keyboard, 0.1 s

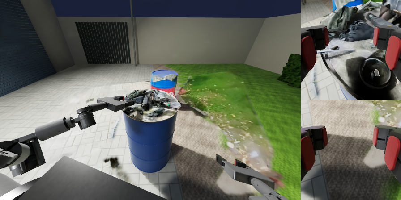R 592 814 413, 25 67 70, 95 -2 -32, 106. L -210 524 822, 35 39 85, 90 12 -43, 106. Base. Head 18 33. Camera 1470, 0 54 84, 100 0 0

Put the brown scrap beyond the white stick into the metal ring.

L> a17 w19 k3 j4
